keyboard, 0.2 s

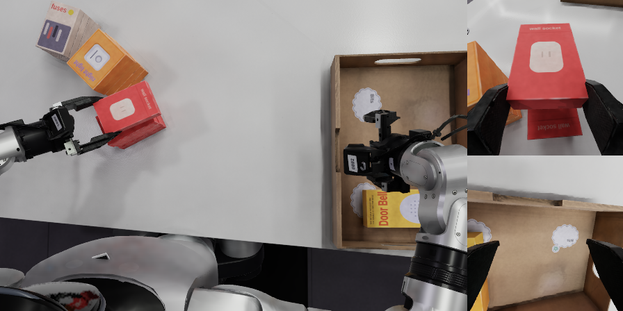R 122 632 59, -28 92 26, -6 -29 96, 77. L -289 626 109, 77 52 37, 39 9 -92, 52. Camera 740, -13 99 7, 99 13 0

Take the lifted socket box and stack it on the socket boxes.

R> d38 f1 s43 k8 e3 l7 L> a13 f7 s6 k3 q2 l2 x12
